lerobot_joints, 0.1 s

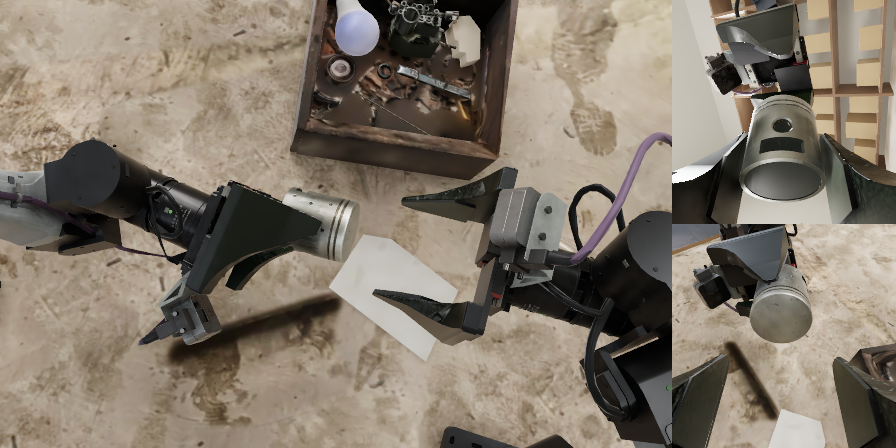R joints 38 60 58 -14 -51 -12, 161 -111 322, 0 98 -17, 100 0 0, 85. L joints -62 96 40 76 36 96, 153 -31 300, -15 -95 27, 26 -30 -92, 57. Camera 11 3 866, 27 -9 -96, 30 -94 17
{"right_j1.pos": 38.2, "right_j2.pos": 59.7, "right_j3.pos": 57.7, "right_j4.pos": -13.7, "right_j5.pos": -50.8, "right_j6.pos": -12.3, "right_grip.pos": 98, "left_j1.pos": -61.6, "left_j2.pos": 96.2, "left_j3.pos": 39.7, "left_j4.pos": 75.7, "left_j5.pos": 35.7, "left_j6.pos": 96.2, "left_grip.pos": 65}

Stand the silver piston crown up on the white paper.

{"right_j1.pos": 40.7, "right_j2.pos": 61.7, "right_j3.pos": 58.0, "right_j4.pos": -10.0, "right_j5.pos": -47.0, "right_j6.pos": -10.6, "right_grip.pos": 99, "left_j1.pos": -61.6, "left_j2.pos": 96.2, "left_j3.pos": 39.7, "left_j4.pos": 75.7, "left_j5.pos": 35.7, "left_j6.pos": 96.2, "left_grip.pos": 18}
